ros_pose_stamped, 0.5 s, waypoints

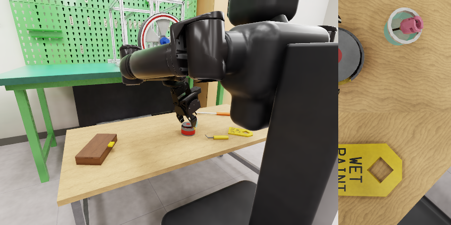R 301 -259 -249, 0 0 -100, -66 75 0, 103. L 413 2 -260, 9 -33 -94, -97 -26 0, 79. Camera -348 493 120, 85 -42 -33, -44 -90 0
right_pose: {position: {x: 0.3009, y: -0.2592, z: -0.2493}, orientation: {x: -0.354, y: 0.935, z: 0.001, w: 0.001}}
right_gripper: {position: 0.1025}
left_pose: {position: {x: 0.4128, y: 0.0024, z: -0.2599}, orientation: {x: 0.781, y: -0.600, z: 0.136, w: 0.104}}
left_gripper: {position: 0.0791}

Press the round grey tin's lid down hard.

right_pose: {position: {x: 0.3012, y: -0.2593, z: -0.2494}, orientation: {x: -0.354, y: 0.935, z: 0.000, w: 0.002}}
right_gripper: {position: 0.1017}
left_pose: {position: {x: 0.4131, y: -0.0027, z: -0.2390}, orientation: {x: 0.782, y: -0.600, z: 0.137, w: 0.104}}
left_gripper: {position: 0.0391}
